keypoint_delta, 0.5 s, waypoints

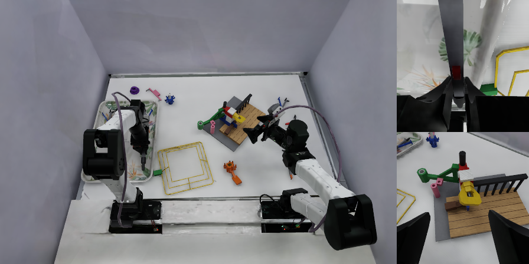R 224 769 484, -64 15 75, 76 0 65, 82. L -246 909 427, 0 100 1, 100 -1 8, 14. Camera 959, 0 87 50, 100 0 0

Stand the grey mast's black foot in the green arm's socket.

R500500500497500497503500503 L560429553433473602462461610
